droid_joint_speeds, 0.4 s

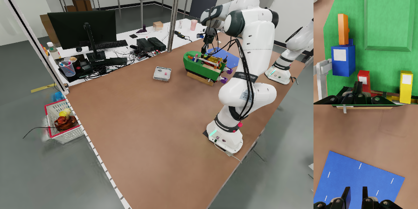R joints -15 -5 41 -108 2 105 -77, 488 -275 380, 4 1 -100, 97 23 4, 22. L joints -37 31 -8 -85 10 104 -61, 494 114 190, -7 21 -98, 24 -94 -22, 0. Camera -50 1170 752, 47 -48 -74, -66 -75 7

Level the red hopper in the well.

[0.00, 0.00, 0.00, 0.00, 0.00, 0.00, 0.00, 0.75, 0.01, 0.05, 0.00, 0.02, 0.00, 0.02, 0.00, 1.00]
